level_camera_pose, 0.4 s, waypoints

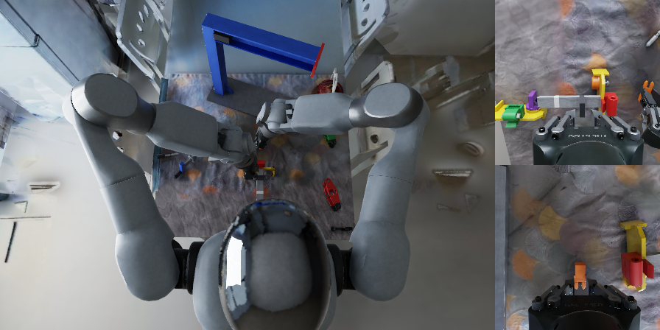R 21 1174 464, -25 97 5, -18 0 -98, 19. L 24 1109 328, 26 97 0, 1 -1 100, 26. Camera 1217, -1 95 31, 100 1 0
R505794366475597505482500402019 L506777332526597500501499600026

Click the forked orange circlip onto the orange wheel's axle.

R507784364453588503455479413000 L505770335547588497472518594026
